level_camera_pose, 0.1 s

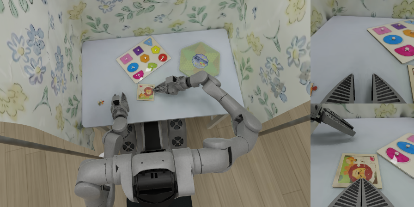R -14 1252 473, -79 61 3, 3 -1 100, 0. L -234 1238 433, -17 63 76, 97 -1 22, 37. Camera 1272, -1 96 29, 100 1 0
R496813368421561503503499600000 L442809358483563576597499522037

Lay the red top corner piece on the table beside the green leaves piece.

R497814368421562503504500600000 L454809363491562578599501511038
